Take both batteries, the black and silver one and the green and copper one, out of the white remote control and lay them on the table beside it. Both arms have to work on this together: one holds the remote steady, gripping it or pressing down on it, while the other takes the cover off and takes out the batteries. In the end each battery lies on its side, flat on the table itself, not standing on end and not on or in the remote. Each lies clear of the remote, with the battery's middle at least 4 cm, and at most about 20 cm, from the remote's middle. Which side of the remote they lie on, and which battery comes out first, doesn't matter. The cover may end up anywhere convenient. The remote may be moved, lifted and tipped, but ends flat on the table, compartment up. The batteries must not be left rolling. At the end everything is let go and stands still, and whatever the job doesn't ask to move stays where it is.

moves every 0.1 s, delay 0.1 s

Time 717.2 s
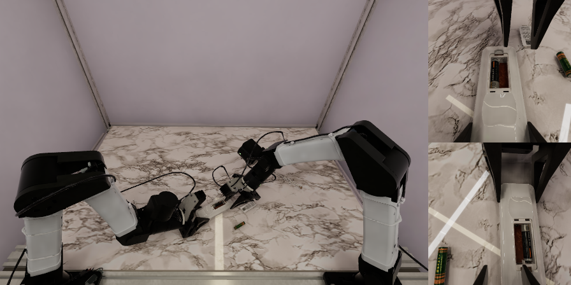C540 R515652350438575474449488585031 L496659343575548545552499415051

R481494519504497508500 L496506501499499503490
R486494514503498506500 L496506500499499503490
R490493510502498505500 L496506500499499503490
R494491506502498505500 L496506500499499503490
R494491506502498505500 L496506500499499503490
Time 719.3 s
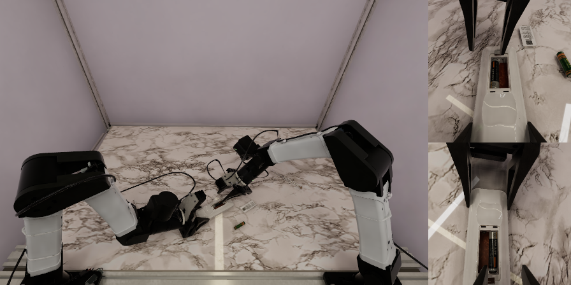C540 R509654355433570475449481584031 L496659343575548545552499415051

R489511492 L496506500499499503490
R493509494 L496506500499499503490
R496507495 L496506500499499503490
R498507495499502497500 L496506500499499503490
R498506495 L496506500498499503490
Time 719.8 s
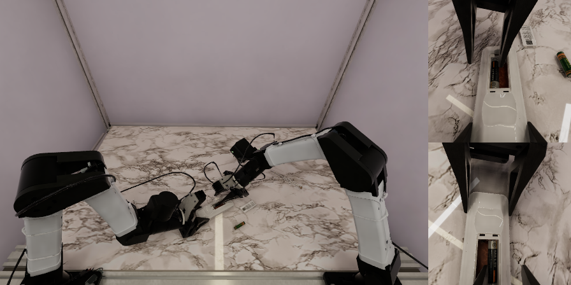C540 R507655354433570475448479583032 L496659343575548546552500415051

R498506495 L496506500498499503490
R498506495 L496506500499499503490
R499506495 L496506500499499503490
R500506496 L496506500499499503490
R502505498 L496506500498499503490
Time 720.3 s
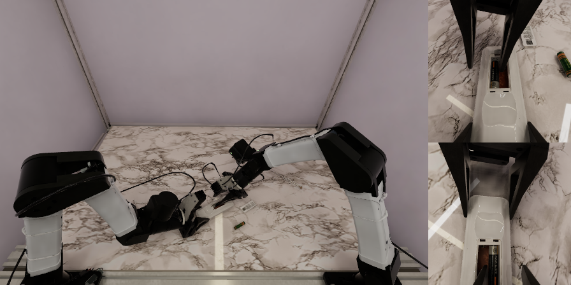C540 R505655353433570475448480583032 L496659343575548546552500415051

R503503500 L496506500498499503490
R504503500 L496506500498499503490
R504503499 L496506500498499503490
R504503499 L496506500499499503490
R504503499 L496506500498499503490
R503503499 L496506500499499503490
R504503499 L496506500499499503490
R504503499 L496506500498499503490
R503503499 L496506500498499503490
R503503499 L496506500498499503490
R503502499 L496506500498499503490
R502502499 L496506500498499503490
R502502499 L496506500498499503490
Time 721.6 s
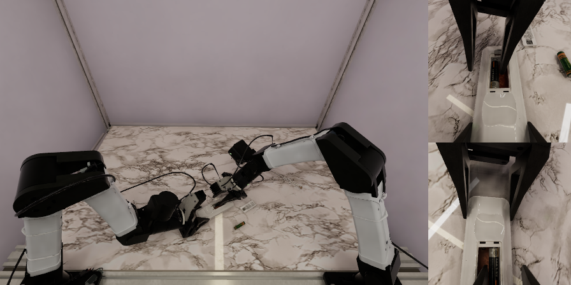C540 R505656353433570476449480584032 L496659343575549546552500415051

R502501499 L496506500499499503490
R502501499 L496506500499499503490
R502501499 L496506500499499503490
R501501498 L496506500499499503490
R501501499 L496506500499499503490
R501501499 L496506500498499503490
R502501499 L496506500498499503490
R502501499 L496506500499499503490
R501501499500499500495 L496506500499499503490
R501501499500499500495 L496506500499499503490
R501501499500499500492 L496506500499499503490
R500501500501500500492 L496506500499499503490
R500500501501500500492 L496506500499499503490
R499500502502500500492 L496506500498499503490
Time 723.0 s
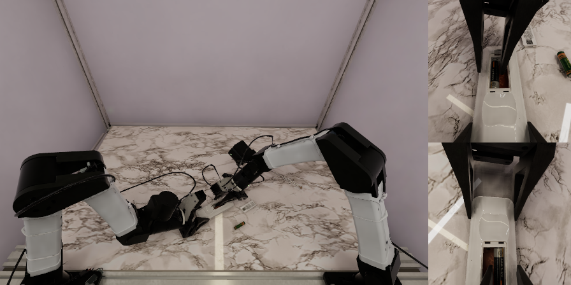C540 R506656352434570474448482584021 L496659343575549546552500415051

R498500504502500501493 L496506500499499503490
R498499504502500501495 L496506500498499503490
R498499504 L496506500498499503490
R498500503 L496506500499499503490
R498499503502500501506 L496506500499499503490
R498499503 L496506500498499503490
R498500503 L496506500499499503490
R499500503 L496506500499499503490
R499500502 L496506500498499503490
R499500502 L496506500498499503490
R499500502 L496506500499499503490
R499499502496500497500 L496506500499499503490
R499499501491500494500 L496506500498499503490
R499498501487500492500 L496506500498499503490
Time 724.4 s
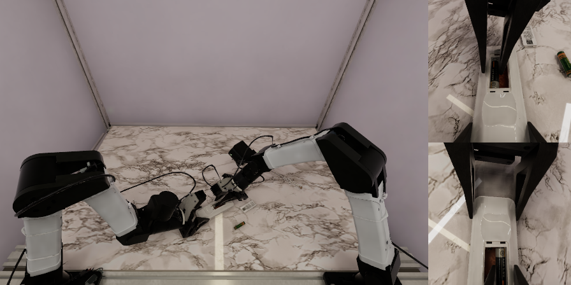C540 R506656352435571473448484584016 L496659343575549546552500415051

R500498500484500490500 L496506500499499503490
R501498499482501490500 L497506499
R502498498480501490500 L497506499
R502498497479502491500 L497506499499500503490
R503498496478502491500 L497506499499500503490
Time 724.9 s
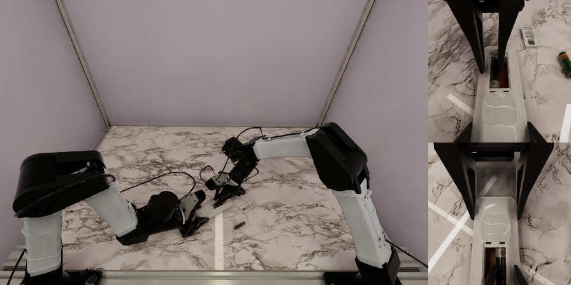C540 R505656352446574461446505584016 L496659344574549546553499415051

R503498497483502494500 L497506499
R503498497487502496500 L497506499499500503490
R503499497491502499500 L497506499499500503490
R502499497493502500500 L497506499499500503490
R502499497493502500500 L497506499499500503490
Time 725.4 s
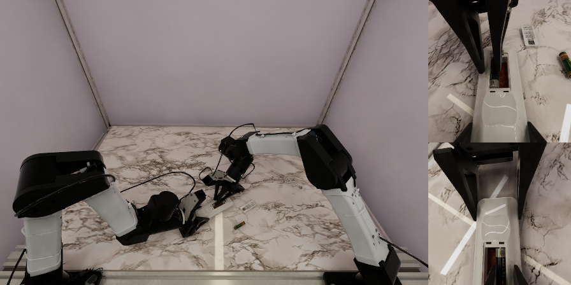C540 R505655352449573454447515583016 L496659344574549546553499415051

R502499497493502500500 L497506499499500503490
R502499497493502500500 L497506499499500503490
R502499497494502500500 L497506499499500503490
R502499497496502499500 L497506499499500503490
R502499497497501499500 L497506499499500503490
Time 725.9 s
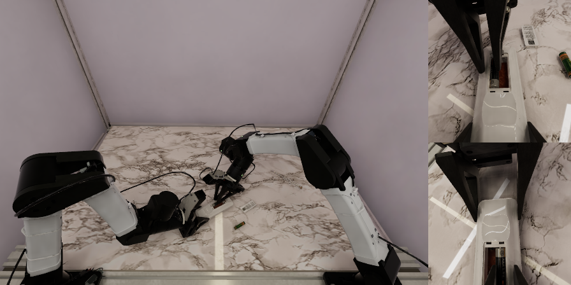C540 R505655352448571452447518583016 L496659344574549546553500415051

R502500498 L497506499
R502500498 L497506499
R502499498 L497506499499500503490
R502500498 L497506499
R502500498499500498514 L497506499
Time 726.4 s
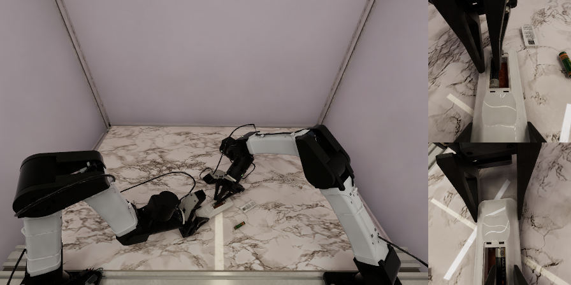C540 R505655352448570452447518583016 L496659344574549546553500415051

R502500498499500498510 L497506499
R501500498500500498507 L497506499
R499501502 L497506499
R499501502 L497506499
R499500502 L497506499
L497506499
L497506499
R499497501507500503500 L497506499
R499495502513500507500 L497506499
R499493501518499510500 L497506499
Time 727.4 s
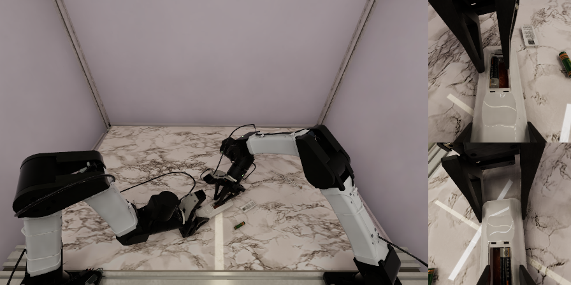C540 R506655351448570451448520583027 L496659343574549546553500415051

R499491502521499511500 L497506499
R498491503522498512500 L497506499
R497491505523498513500 L497506499
R495491505518498510500 L497506499
R493491505514498508500 L497506499
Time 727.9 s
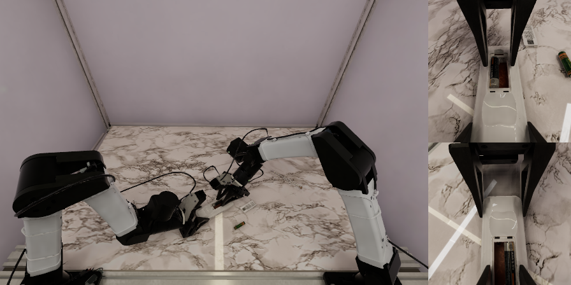C540 R508654351440572464448499585027 L496659343574549546553500415051

R492490505510498506500 L496506499
R492490505509498506500 L497506499
R492491505508498505500 L496506499
R492491504508498505500 L496506499
R492491504507498505500 L497506499
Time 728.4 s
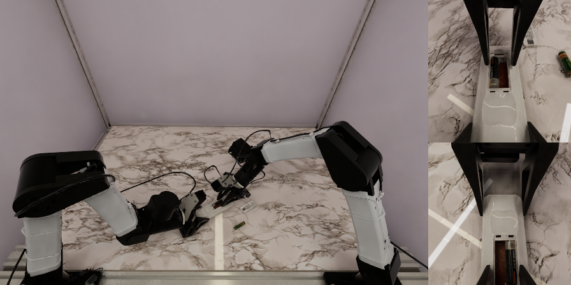C540 R509655351439572467448495585027 L496659343574549546553500415051

R493491505506498505500 L497506499
R493491505505498505500 L497506499
R493491505504498505500 L496506499
R493491505504498505500 L497506499
R493492504503499505500 L497506499
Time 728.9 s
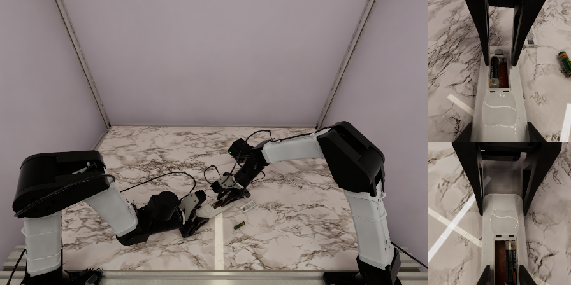C540 R509655351440573469448493585027 L496659343574549546553500415051

R494492504503499504500 L497506499
R494493503502499504500 L497506498
R495493502501499504500 L498506498498501502490
R495493502500500503500 L498506497498501502490
R496493501 L498506497498502502490
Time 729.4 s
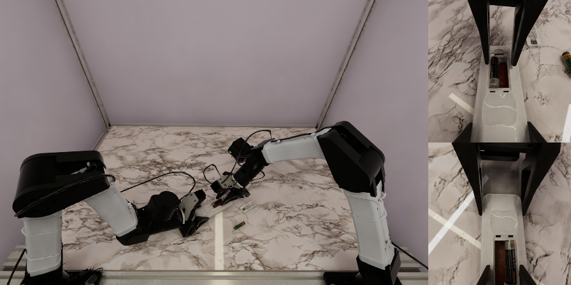C540 R508654352439573471447489584027 L496659344573549548555501416051

R497494500 L498506496498502502490
R499496498 L498506496498502502490
R502498495496500499500 L499506496498502502490
R503498494496500499500 L499506496498502502490
R503498494496500499500 L499506496498502502490
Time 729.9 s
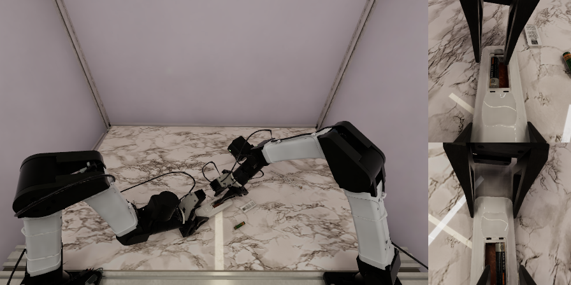C540 R506653353436572473447485584027 L496659344573549548555500416051

R503498495496500499500 L498506496498502502490
R502499495497500499500 L498506496498502502490
R501500497 L499506496498502502490
L498506496498502502490
L498506496498502502490
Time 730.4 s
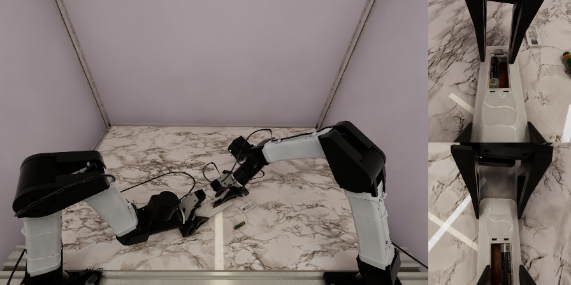C540 R507653352437572471447487584027 L496659344573549548555500416051

L498506496498502502490
L498506496498502502490
R497503500503499502492 L499506496498502502490
R495507500506498504492 L498506496498502502490
R495509500506498504494 L498506496498502502490
R497511498505498503500 L498506496498502502490
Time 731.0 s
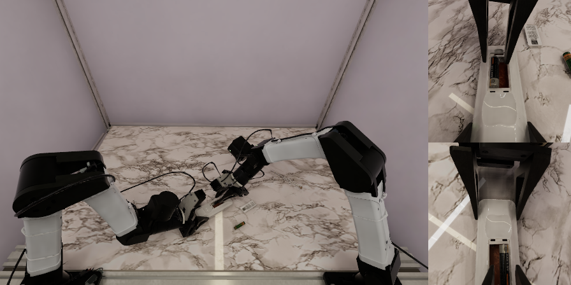C540 R506653352436571472447485583019 L496659344573549548555500416051

R498509499504498502500 L499506496498502502490
R500508499503498501500 L499506496498502502490
R500508499 L498506496498502502490
R501508498 L498506496498502502490
R501508498 L499506496498502502490
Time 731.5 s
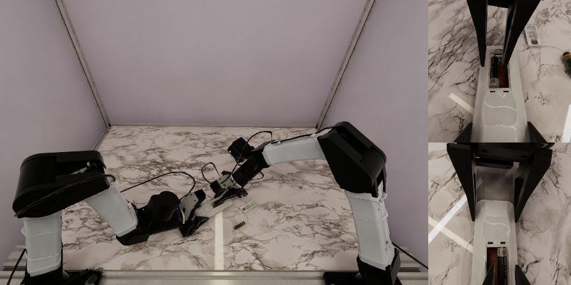C540 R506653352435571473447483583019 L496659344573549548555500416051

R501508498 L499506496498502502490
R501508498 L499506496498502502490
R501507498 L498506496498502502490
R501506499 L498506496498502502490
R501505499 L498506496498502502490
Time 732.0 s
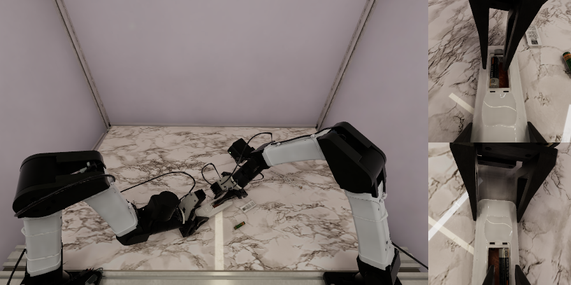C540 R506654352435571473446481582019 L496659344573549548555500416051

R501504500 L498506496498502502490
R502504500 L499506496498502502490
R501503500 L499506496498502502490
R501503500 L498506496498502502490
R501503500 L498506496498502502490
R501503500 L499506496498502502490
R501503500 L499506496498502502490
R501503500 L499506496498502502490
R501503500 L499506496498502502490
R501503500 L498506496498502502490
R501502500 L498506496498502502490
L499506496498502502490
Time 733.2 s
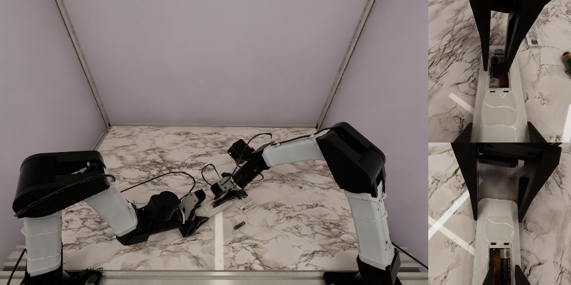C540 R506655352435571473445481581019 L496659344573549548555500416051

L498506496498502502490
R501501500500501500495 L498506496498502502490
R501501500500501500495 L498506496498502502490
R501501500500501500492 L498506496498502502490
R501501499499500499494 L498506496498502502490
R502501498499500499495 L498506496498502502490
R502501498499500499495 L499506496498502502490
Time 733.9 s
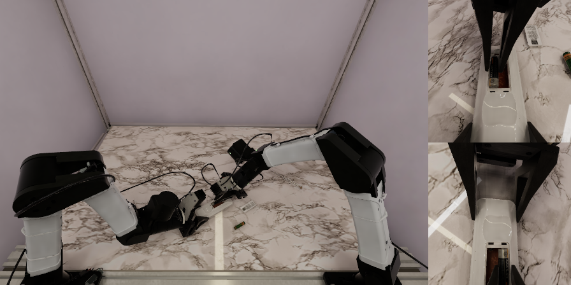C540 R505655352434571474445479581011 L496659344573549548555501416051

R502501498499500499495 L498506496498502502490
R502501498499500499495 L498506496498502502490
R502502498499501499495 L499506496498502502490
R502502499499501499495 L499506496498502502490
R502502499499501499495 L498506496498502502490
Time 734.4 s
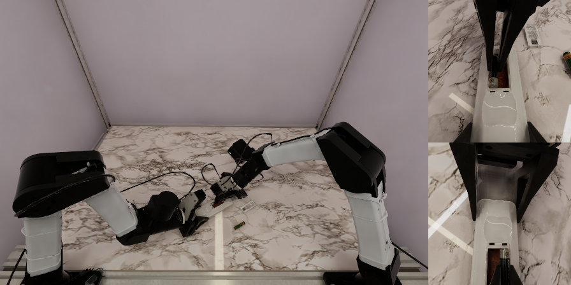C540 R505655352434570473445480581008 L496659344573549548555501416051

R502502499499501499506 L499506496498502502490
R502502499 L498506496498502502490
R502502499 L499506496498502502490
R502495500 L499506496498502502490
R503487500 L499506496498502502490
R503482500 L498506496498502502490
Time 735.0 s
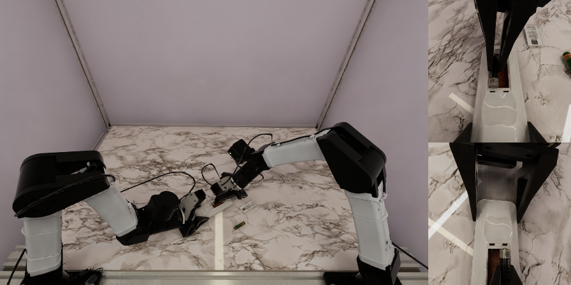C540 R505655352434570473446480582008 L496659344573549548555501416051

R504476500499500498500 L499506496498502502490
R507474498498500498500 L498506496498502502490
R508473497498500499500 L498506496498502502490
R516477489494500498500 L498506496498502502490
R522481481491499496500 L498506497498502502490
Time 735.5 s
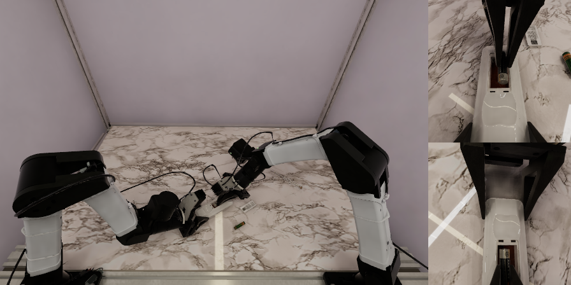C540 R509653349438573470445487583008 L496659344573549548554500416051

R524486480490499496500 L498506497498502502490
R522488483490499497500 L498506497498502502490
R514493492494499501500 L498506497498502502490
R507497498498499504500 L498506497498502502490
R501499502500499506500 L498506497498502502490
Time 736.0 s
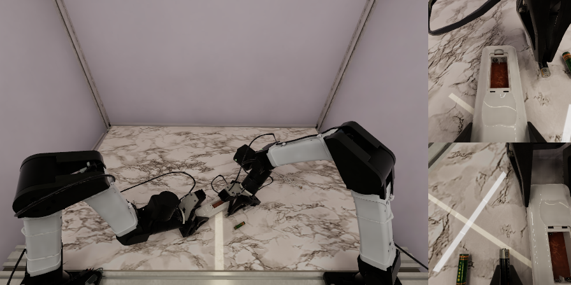C540 R517656341447575461445505584008 L496659344573549548554500416051

R496501506502499508500 L498506497498502502490
R492500510503499509500 L498506497498502502490
R491502511503499509500 L498506497498501502490
R491500511503499508500 L498506497498501502490
R493500510503499507500 L498506497498501502490
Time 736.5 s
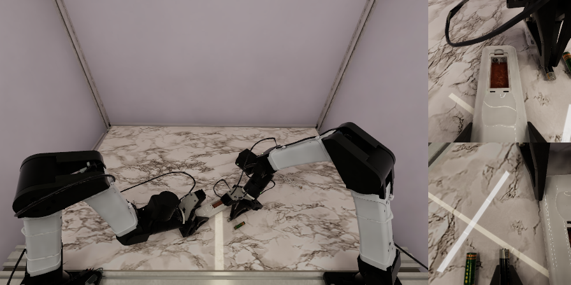C540 R519659339447574459445507584009 L496659344573549548554500416051

R495500510503499506500 L498506497498502502490
R496500510503499505500 L498506497498502502490
R496500510503499505500 L498506497498502502490
R496500510503499505500 L498506497498502502490
R496499510503499504500 L498506497498502502490
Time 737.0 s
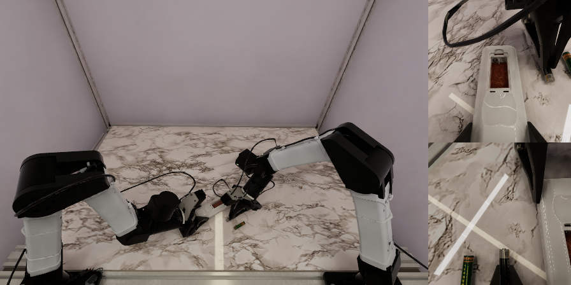C540 R518659340445573459445505583009 L496659344573549548554500416051

R497499508503499503500 L498506497498502502490
R498499507503500502500 L498506497498502502490
R498499507 L498506497498502502490
R498500505 L498506497498501502490
R499500503 L498506497498501502490
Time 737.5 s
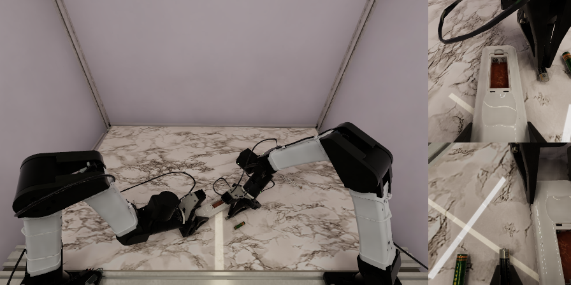C540 R517659342443572460444502583009 L496659344573549548554500416051

L498506497498501502490
L498506497498502502490
L498506497498502502490
R500500500500500499514 L500503498499502501531
R500500500500500499512 L502499500499502500531
